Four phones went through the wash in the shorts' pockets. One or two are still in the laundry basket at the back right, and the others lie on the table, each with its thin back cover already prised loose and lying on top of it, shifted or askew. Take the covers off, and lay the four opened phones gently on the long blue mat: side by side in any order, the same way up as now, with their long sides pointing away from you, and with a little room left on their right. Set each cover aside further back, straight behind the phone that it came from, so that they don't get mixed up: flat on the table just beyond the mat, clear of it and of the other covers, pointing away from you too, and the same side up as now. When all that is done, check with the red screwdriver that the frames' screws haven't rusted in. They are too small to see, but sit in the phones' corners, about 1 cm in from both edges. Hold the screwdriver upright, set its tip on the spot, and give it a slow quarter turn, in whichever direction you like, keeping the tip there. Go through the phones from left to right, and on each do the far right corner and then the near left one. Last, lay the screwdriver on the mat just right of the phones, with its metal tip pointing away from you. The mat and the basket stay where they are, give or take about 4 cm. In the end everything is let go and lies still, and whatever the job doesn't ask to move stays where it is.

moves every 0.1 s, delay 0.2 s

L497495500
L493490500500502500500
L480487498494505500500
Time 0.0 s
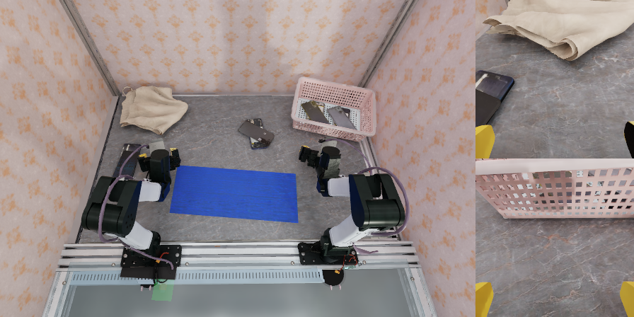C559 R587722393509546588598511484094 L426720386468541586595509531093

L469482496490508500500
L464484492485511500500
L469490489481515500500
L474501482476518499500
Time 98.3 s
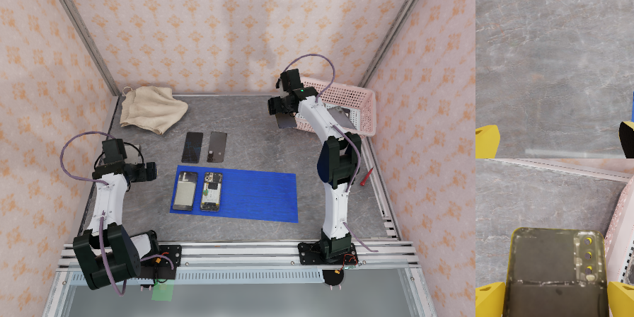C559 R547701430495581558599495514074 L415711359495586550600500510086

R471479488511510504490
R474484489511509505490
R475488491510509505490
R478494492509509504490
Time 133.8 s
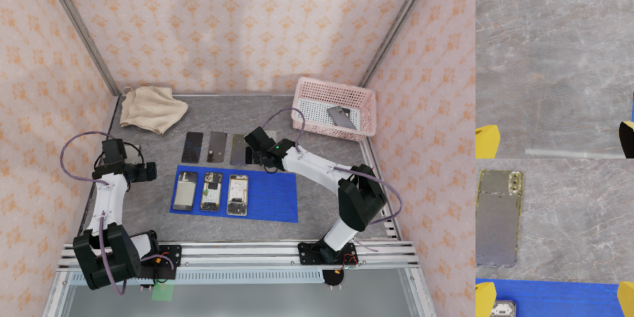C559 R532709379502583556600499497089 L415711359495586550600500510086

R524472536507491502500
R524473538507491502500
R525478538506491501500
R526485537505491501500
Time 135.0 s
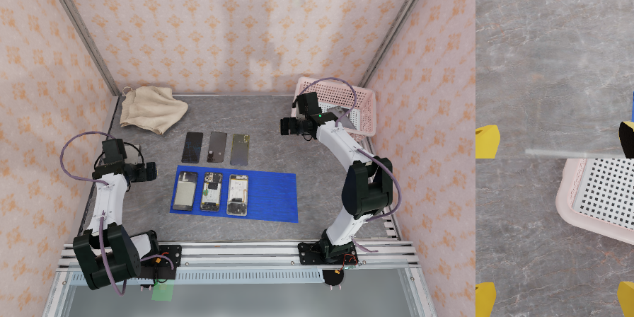C559 R564700407499581559600497506089 L415711359495586550600500510086

R531491537508489501500
R532492536508489501500
R532492536508489500500
R532492536509489500500
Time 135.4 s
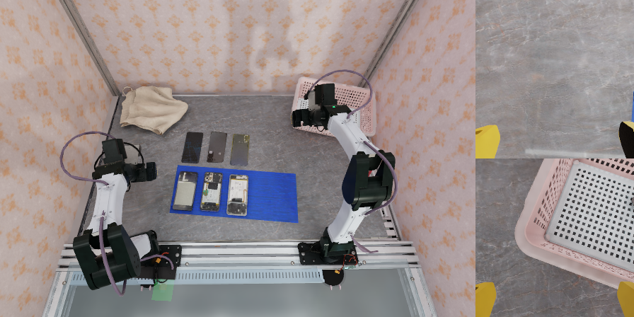C559 R577699417496579561599497511089 L415711359495586550600500510086

R533493536509489500500
R534495534509489500500
R535495535509489500500
R535497534509489500500
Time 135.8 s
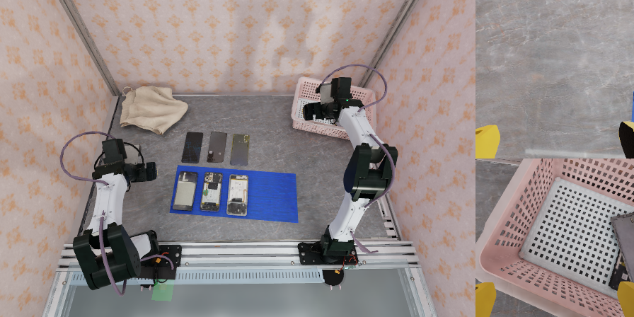C559 R588698427493577564599496515089 L415711359495586550600500510086

R535498534509489500500
R534501532509489500500
R534506530509489499500
R535510527508489499500
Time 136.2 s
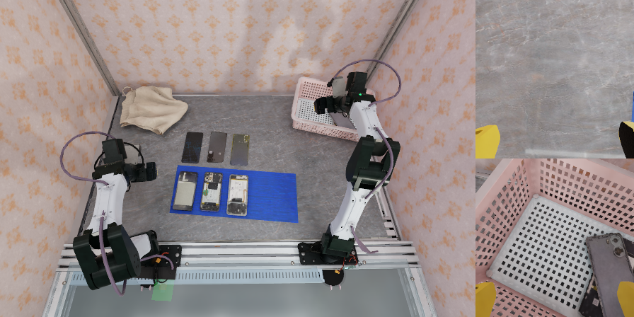C559 R600698436490573568598495519089 L415711359495586550600500510086

R535512527509489499500
R532514525509489498500
R526515521509490498500
R521513519510490497500
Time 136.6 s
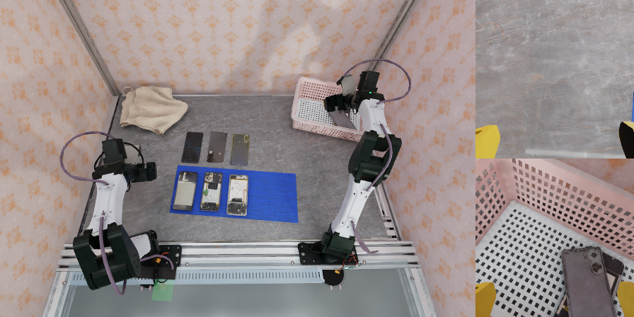C559 R612703443487571569597494524089 L415711359495586550600500510086

R516510518510491497500
R515505517510491497500
R515503515510492497500
R512500513509494498500
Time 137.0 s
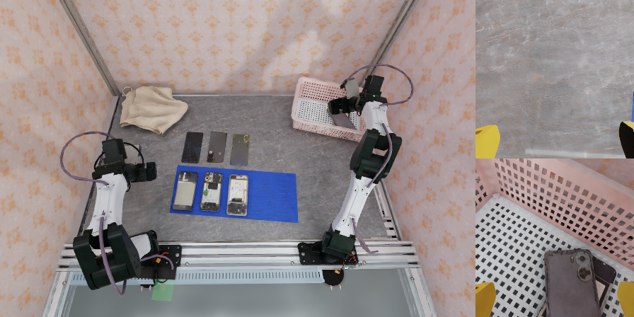C559 R616709446484569570596493529089 L415711359495586550600500510086

R510502509507495499500
R507503507506495499500
R506505506505495499500
R507508505505495500500
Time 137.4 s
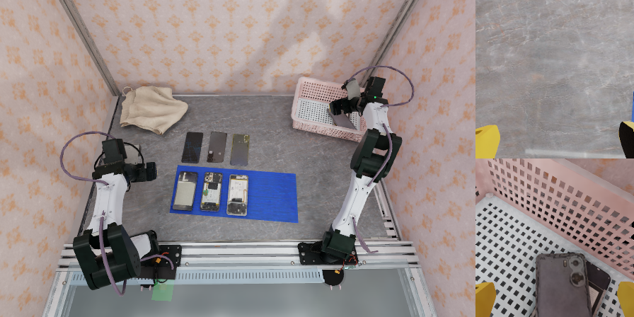C559 R618710447484568571595491530089 L415711359495586550600500510086

R507510505504496500500
R507510504504496500500
R507509504504496500500
R506507504504496500500
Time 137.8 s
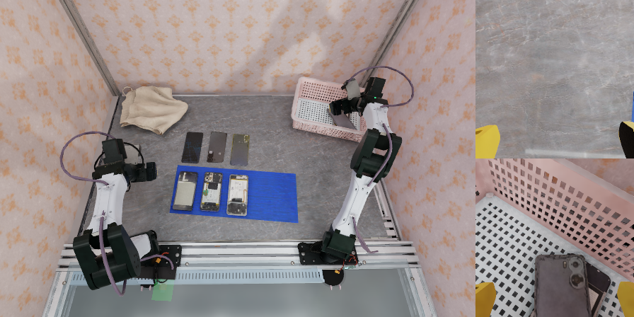C559 R618711448483568572595491531089 L415711359495586550600500510086

R506507503504496500500
R506508503503496500500
R506507503503497500500
R506507503503497500500
R506507503503497500500
R506507503503497500500
R506507503503497500500
R506507503503497500500
R505506502503497500500
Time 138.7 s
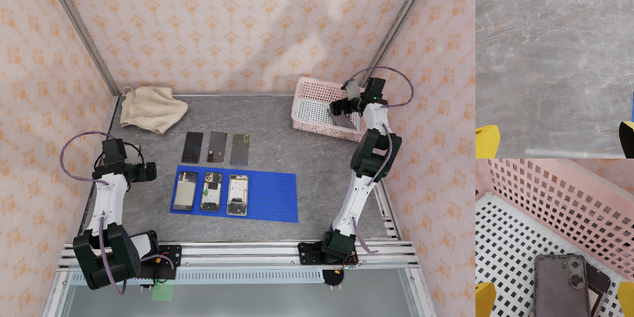C559 R618711448483567572594490532090 L415711359495586550600500510086

R503504502503498500500
hold
R497502500
R497502499
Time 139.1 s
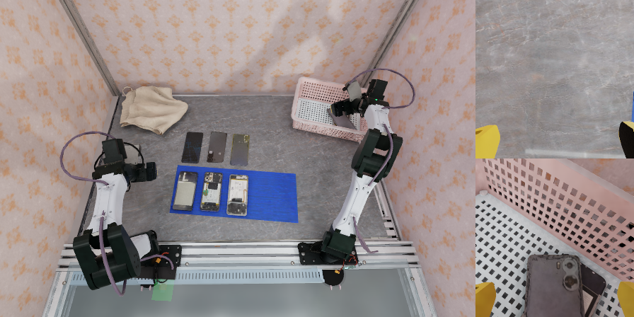C559 R620712449482565574594489533090 L415711359495586550600500510086

R497502499
R497502499
R497502499
R497502499
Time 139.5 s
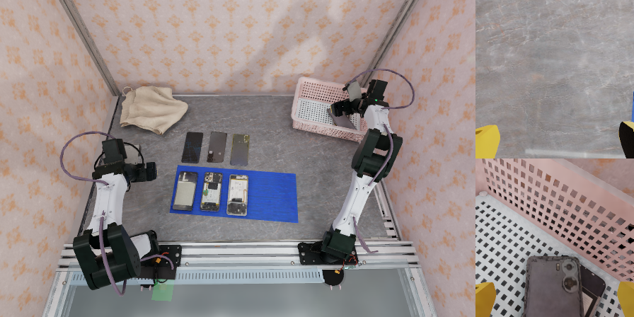C559 R620712449482565574594489533090 L415711359495586550600500510086

R497502499
R497502499
R498502499
R498501499
R498501499
R498498505500499499500
R498496511500499498500
R499509514499499498500
R500521512497499500500
R500526506495500501500
R499527504495500501500
R499520503496500501500
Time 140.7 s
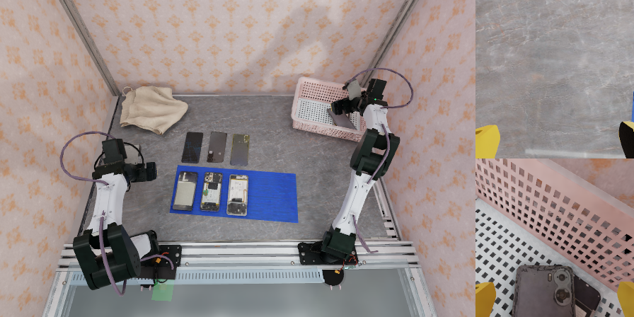C559 R622717453482565574593488533090 L415711359495586550600500510086

R499513504
R499509505
R499508504
R499504505500500500500
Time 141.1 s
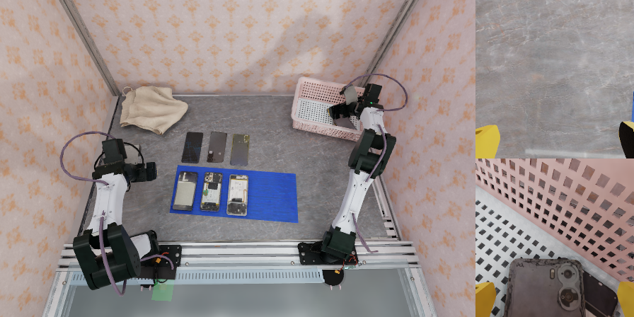C559 R622724454481567572594490534090 L415711359495586550600500510086

R499502504500500500500
R498500503500500500500
R497501501499500500500
R497503500
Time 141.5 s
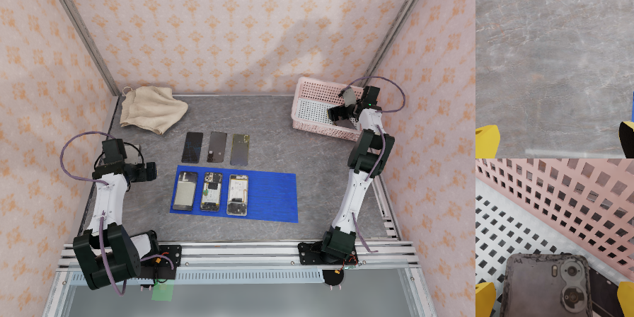C559 R622727454481568571594492534090 L415711359495586550600500510086

R497503500
R497503500
R497503500
R497503500
R497503500
R497503500
R498503500
R498503500
R498503500
R498503500
R498503500
R498503500
R498503500
R498503500
R498503500
R498503500
R498503500
R498503500
R498502500
R498502500
R498502500
R498502500
R498502500
R498501500
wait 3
R502501499
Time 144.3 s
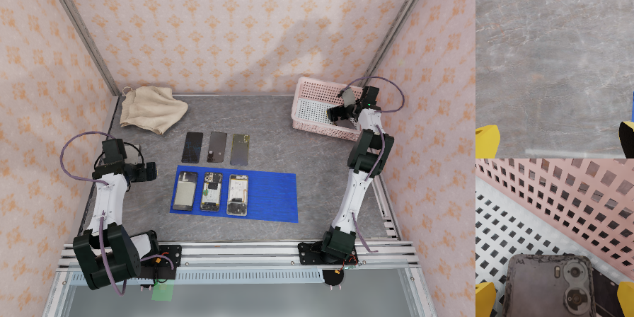C559 R621728454480568570594492534090 L415711359495586550600500510086

R502501499
R501504499499500501500
R501507498
R501508498498500501500
R501508498
R501508498498500501500
R501507499
